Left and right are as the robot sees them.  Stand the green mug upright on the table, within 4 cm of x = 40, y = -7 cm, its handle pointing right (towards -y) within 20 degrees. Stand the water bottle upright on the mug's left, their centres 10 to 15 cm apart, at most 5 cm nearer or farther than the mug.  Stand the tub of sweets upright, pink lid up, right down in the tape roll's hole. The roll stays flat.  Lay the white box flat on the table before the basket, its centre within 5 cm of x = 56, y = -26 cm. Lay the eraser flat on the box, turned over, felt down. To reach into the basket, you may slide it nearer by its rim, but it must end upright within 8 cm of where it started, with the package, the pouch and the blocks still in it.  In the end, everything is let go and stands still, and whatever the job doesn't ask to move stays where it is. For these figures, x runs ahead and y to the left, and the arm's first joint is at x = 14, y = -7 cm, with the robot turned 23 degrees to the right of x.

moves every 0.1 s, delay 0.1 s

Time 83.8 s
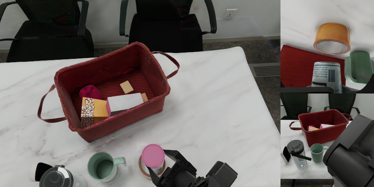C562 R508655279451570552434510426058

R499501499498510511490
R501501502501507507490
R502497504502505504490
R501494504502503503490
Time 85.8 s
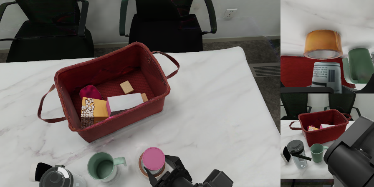C562 R508659278449568553428500431058

R501491503503501501490
R501492502503501500490
R501493502
R501494502
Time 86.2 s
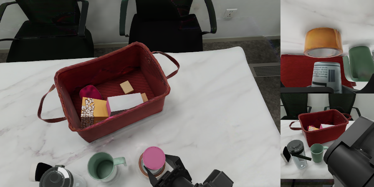C562 R508658278449566554427500432058

R501495501
R501495501
R501495501
R501493501503500498490
R501491501504500497490
R500497502503500498490
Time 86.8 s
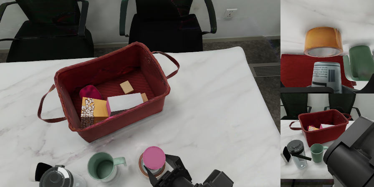C562 R508657278449566555427500432058

R500504503
R499513504501499500490
R496520503
R495524502498499503490
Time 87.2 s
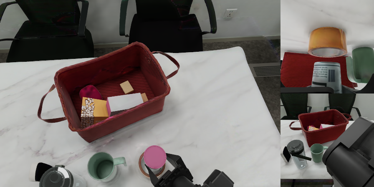C562 R509660279451566558426505433058

R494524500498499503490
R494524500498498502490
R494523500
R494517500
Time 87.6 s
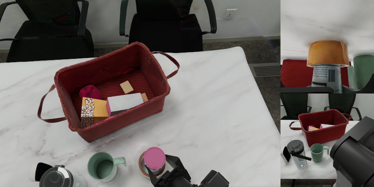C562 R509667280451566557426503433058

R494515499
R495515499
R495514499
R495513499
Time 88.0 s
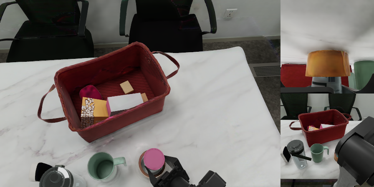C562 R509671280450566557426502432058

R495511500
R496510500
R495508499
R495507499
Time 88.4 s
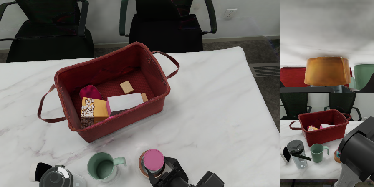C562 R509674280450566557426502432058

R495506499
R496505500
R496504500
R496503500
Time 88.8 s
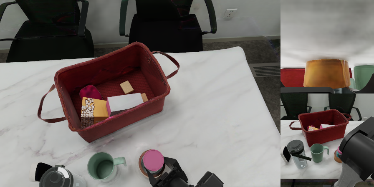C562 R508674279450566557426502432058

R498501500500499500490
R499499500501500498490
R499500500
R499500500
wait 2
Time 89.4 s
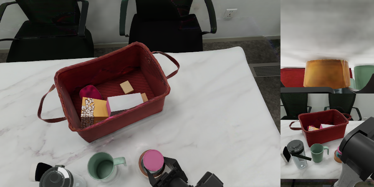C562 R508674279450565557426502433058

R500499500500500499490
R500500500500500500490
R500500500500500500517
R500499501500499500517
R499500501500499500516
R500500500
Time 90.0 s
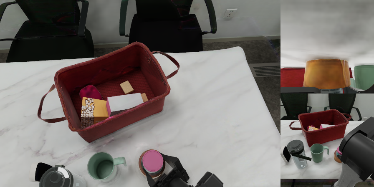C562 R508674280450565557426502433075

hold
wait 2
R504494501500499498500
R508487501502499496500
R514479499503499495500
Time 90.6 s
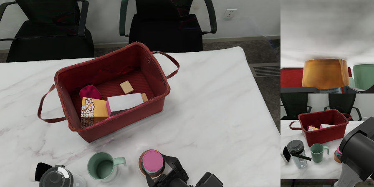C562 R507674279448565556426499433074

R519472497505499492500
R520466492505499491500
R519462488505498491500
R511464498501487485493
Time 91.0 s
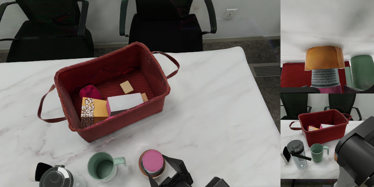C562 R511664275448564557425497434074

R503468510497476478493
R492476522494469472500
R485485527492467471500
R480489530491469471500
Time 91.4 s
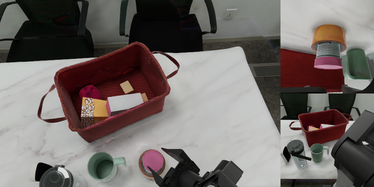C562 R507652281449576540447509416067

R479487533491470469500
R479481539496473465500
R480478544500476463500
R481477544503481462500
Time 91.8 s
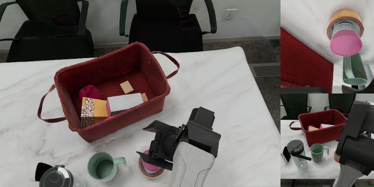C562 R494644293464591522485518403067

R482477544506484461500
R482479544508488459500
R482481546509491458500
R485492545507497459500
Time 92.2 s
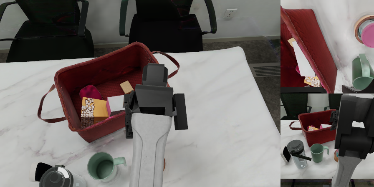C562 R481636305494596526515527405067

R489502546506501461500
R494512540504505465500
R497516536503505469500
R502517525501505477500
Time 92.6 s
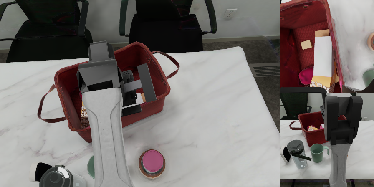C562 R473639317524593529528522406067

R506517518500504483500
R508514510499504489500
R507512506499503492500
R503507505500502495500
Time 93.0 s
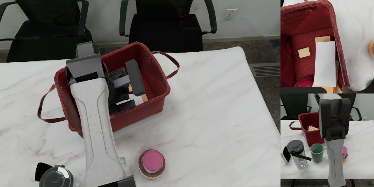C562 R475645320536590525528516405067

R501504504500501496500
R500505504500500497500
R500505504
R499504504
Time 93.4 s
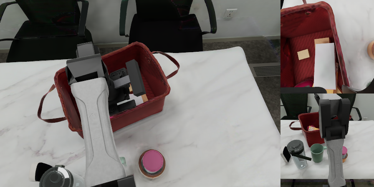C562 R475645320537590525527516405067

R499504504
R499504504
R499504504
R499504504
R499504504
R499504504
R499504504
R499504504
R499504504
R499504504
R499504504
R499503504
R499503504
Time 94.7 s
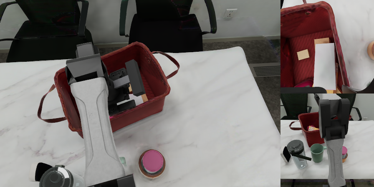C562 R475646320537589525527515405067

R499503504
R499503504
R499502503
R499503504
R499503504
R499502504
R499503504
R497509506499500497500
R495515508498499496500
R493519508497499496500
R494518507496499496500
R494515507497499497500
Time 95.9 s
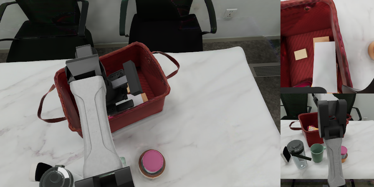C562 R474652321539589521529510405067

R495512506498499497500
R496508505
R496507505
R497507505500500498500
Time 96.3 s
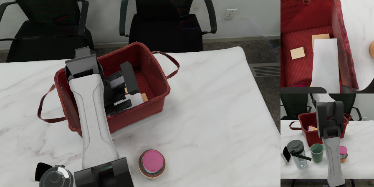C562 R473655321540590519530506405067

R497509505
R497509505499500498500
R497509505
R496508505
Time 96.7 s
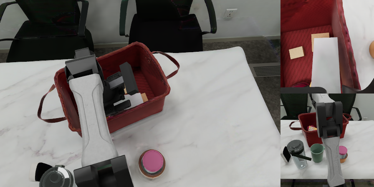C562 R472657322541590517530505405067

R497505504
R497503504
R498503504
R499503504
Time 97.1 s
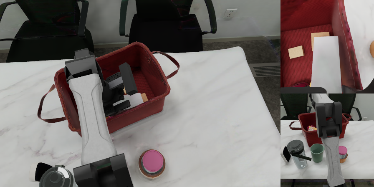C562 R472658322541590517530504405067

R499502503500500499500
R500501501500500500500
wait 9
R500501501500500500460
R500501501500500500460
R500501501500500500460
R500501501500500500460
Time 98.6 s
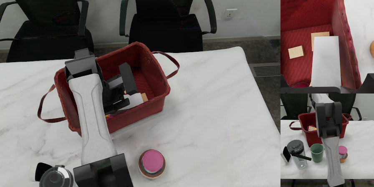C562 R472658322541590517530504405050

R500501501500500500460
R500501501500500500460
R499491502503500501490
R498481504506500502490
R497467507511500503490
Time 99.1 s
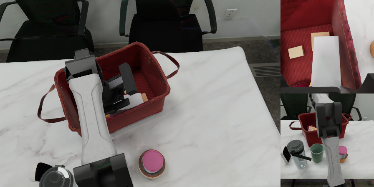C562 R472658322541590517530505405050

R496455509515499504490
R495444501519495500490
R495433491522491496490
R498420468526489490490
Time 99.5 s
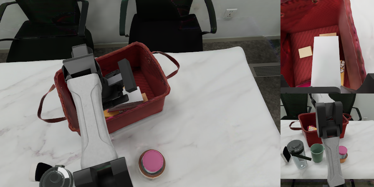C562 R469649326539587531532519407050

R503417451528489486490
R515445433522498488490
R525474423516507491490
R524507431510510499490
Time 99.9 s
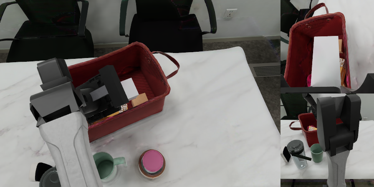C562 R470631307542573554542537417050

R515524447509510506490
R504529463507506513490
R496528470506502516490
R493525480505500515490
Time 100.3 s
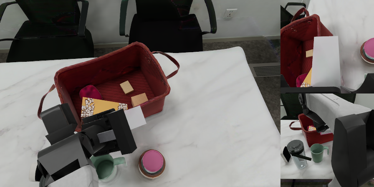C562 R472640295540571557533547418050

R494525483502498511490
R496521487500498507490
R496523488497498504490
R494526494494498502490
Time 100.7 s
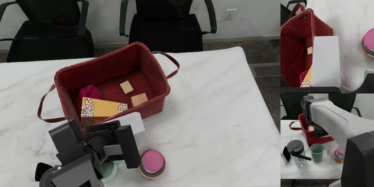C562 R471643293535570562529555421050

R492529499493498501490
R490521508494499502490
R490510514497501502490
R492500522500503503490
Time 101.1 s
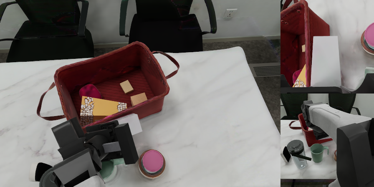C562 R469652295536575556531547417049

R492490530504505504490
R493487538505508504490
R494488543506510504490
R495489546506511503490
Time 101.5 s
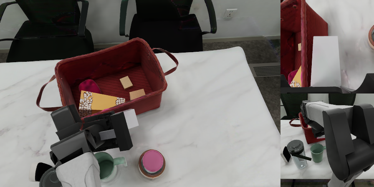C562 R465654305537576553527546416049

R497490546506511503490
R500490543506511502490
R502490539505511501490
R503490534505510501490
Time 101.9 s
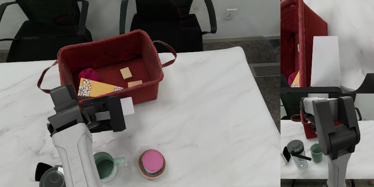C562 R463655318540576551520546414049

R504490531505510500490
R506490526505509500490
R507490522505508500490
R508489518506507500490
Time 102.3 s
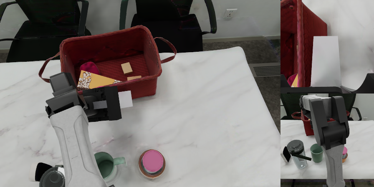C562 R461656326542577548515547413049

R508488515506507500490
R508486511506506500490
R508485509506505500490
R510487502505505499490
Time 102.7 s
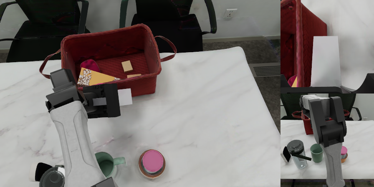C562 R461656328543576548514547413049

R512488496504505499490
R512488496504505499490
R512489497504504499490
R511489497504504499490
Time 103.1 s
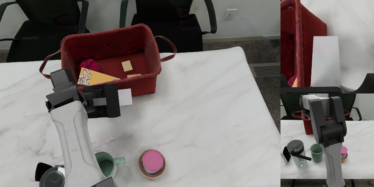C562 R461656328543576548513548413049

R511489496504504499490
R511489496504503499490
R511489496503503499490
R510488496503503499490
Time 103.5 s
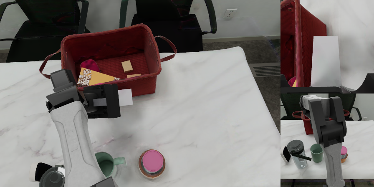C562 R462657328544576548512548413049

R510487496503503499490
R509487496503503499490
R509487496503502499490
R509487496503502499490
R509487496503502499490
R509487496503502500490
R508487496503502500490
R508488496503502500490
R507488496503502500490
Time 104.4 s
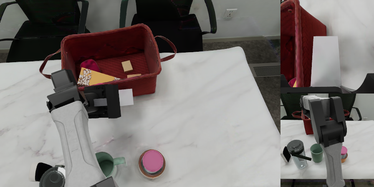C562 R462656328545576548512548413049

R507488496503502500490
R507488496503502500490
R506488496503502500490
R506488496503502500490
R506488496
R506488496
R506488496
R505490496
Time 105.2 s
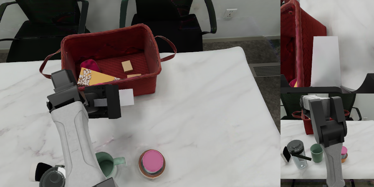C562 R463655328545575549511549414049

R505493496
R504495496
R504495497
R504494497
R504494497
R505493492
R506492488
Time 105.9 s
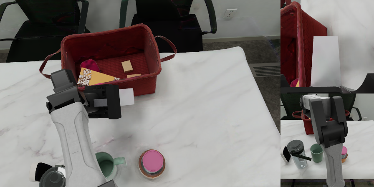C562 R463655328545575549511549414049

R508490480501500500490
R508488474501499500490
R512492476496493499490
R515497481491488499490
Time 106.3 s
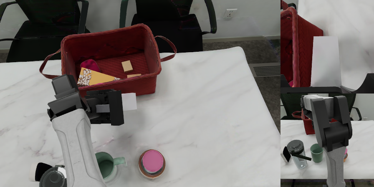C562 R466653321546575548512549413049

R517504485485480498490
R519510486482474497490
R518512485480466497490
R517510483479461498490
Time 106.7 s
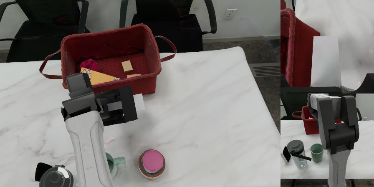C562 R474655318540581544528535410049

R517509482480456498490
R517507482483454498490
R516508483485451498490
R517510482486450498490
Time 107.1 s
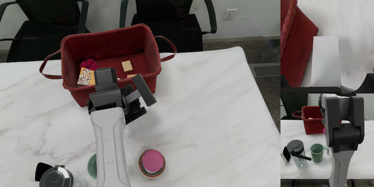C562 R483659314526588539559518422049

R517512484489449498490
R518514485491448498490
R518514486493447498490
R519514488496447499490
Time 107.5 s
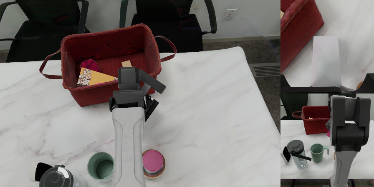C562 R492662309510592538588510453049

R518517492499446500490
R517521493500446500490
R514522496502446501490
R512525500504446502490
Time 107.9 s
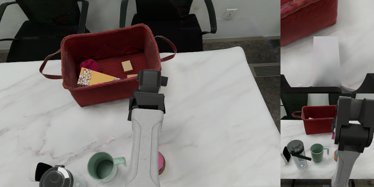C562 R501664306493592540600509498049

R510526503506448502490
R508524506509450503490
R505520508512453504490
R504516509514457504490
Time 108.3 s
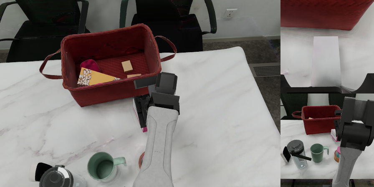C562 R508670308474588538590508542049

R502515510515462504490
R500515510515466504490
R498520508512472504490
R497525505510477503490
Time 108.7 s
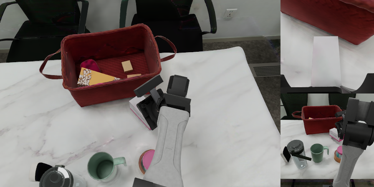C562 R512672312460582541572501569049

R495525502507483503490
R494524499504489503490
R494520498502493503490
R495517497500495503490
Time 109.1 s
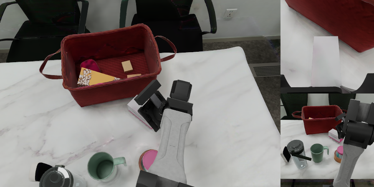C562 R513677313455579543564495577049

R495514496498496503490
R496512497498497503490
R496511497498498503490
R496510497498498503490
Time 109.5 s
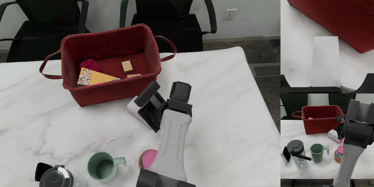C562 R512678313455579542563495578049

R496510497498498503490
R496510497499498503490
R496510497499498503490
R496510497498498503490
R496510497498498503490
R496509497498498503490
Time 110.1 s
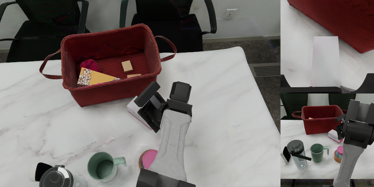C562 R512678313455579542563495578049

R496509497498498503490
R496509497498498503490
R496509497498498503490
R496509497498498503490
R496508497499498503490
R497505498
R498503498
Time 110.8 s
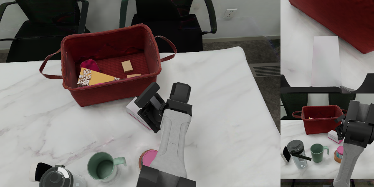C562 R512680313453578541562497578049

R499503498
R499503498
R499503498
R499503498
R499503498
R499503498
R499502499
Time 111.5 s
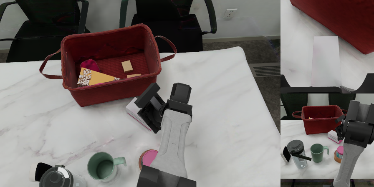C562 R511680313452578540562497579049

hold
hold
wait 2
R500500500500500500524
R500500500500500500524
